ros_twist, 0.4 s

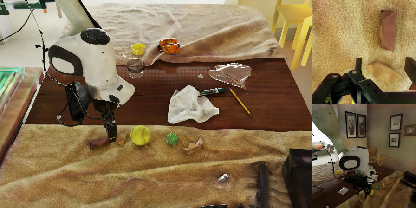R 481 -104 65, 2 1 -100, -36 93 0, 64. Camera 661 -840 834, -4 75 -66, 100 5 0

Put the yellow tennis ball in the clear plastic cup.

twist: {linear: {x: 0.172, y: 0.027, z: 0.052}, angular: {x: 0.00, y: 0.01, z: -0.15}}
gripper: {position: 0.082}
